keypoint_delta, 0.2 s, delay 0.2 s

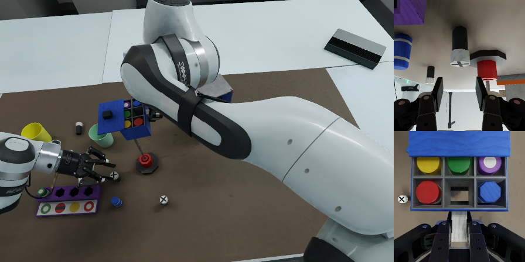R -137 542 377, -27 96 -6, -19 1 98, 19. L -302 728 267, 76 64 1, -1 0 100, 45. Camera 810, 0 86 51, 100 0 0

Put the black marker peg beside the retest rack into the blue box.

R500500500497500519504500481 L500526501501499495501499504
